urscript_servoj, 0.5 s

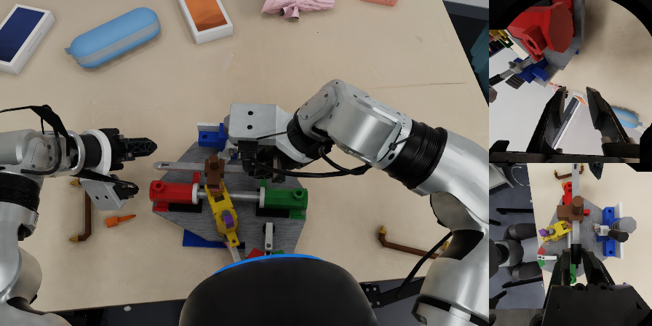R joints -99 -53 64 -1 55 65 54, 295 -28 180, 7 49 -87, 99 -17 -1, 17. L joints -85 60 -72 41 77 -59 24, 382 148 122, 40 -57 -72, 26 82 -51, 32. Camera 37 23 696, 46 -5 -89, -11 -99 0
servoj([-1.7213, -0.9284, 1.1162, -0.0147, 0.9618, 1.1271, 0.9407]) # right
rq_move(201) # right
servoj([-1.4910, 1.0455, -1.2628, 0.7133, 1.3461, -1.0383, 0.4149]) # left
rq_move(153) # left

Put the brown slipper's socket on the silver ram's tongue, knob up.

rq_move(255) # right
servoj([-1.6464, 0.9816, -1.4057, 0.6975, 1.7442, -0.8919, 0.8725]) # left
rq_move(154) # left
